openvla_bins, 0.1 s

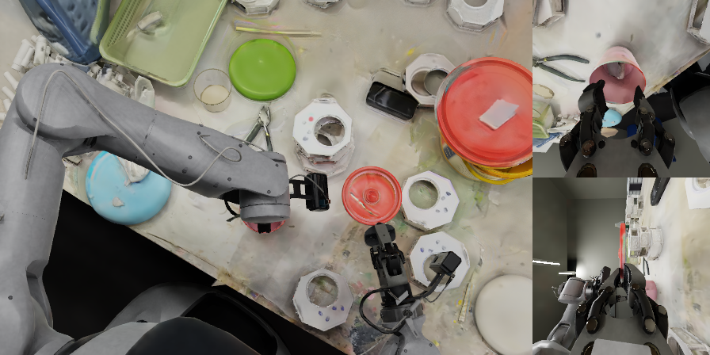R 216 95 1033, -21 -96 18, 0 19 98, 5. L -6 65 1068, -1 19 98, 7 98 -19, 46. Camera 1167, 0 -19 -98

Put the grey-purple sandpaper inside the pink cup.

120 129 127 128 129 129 0 127 127 120 128 127 128 96
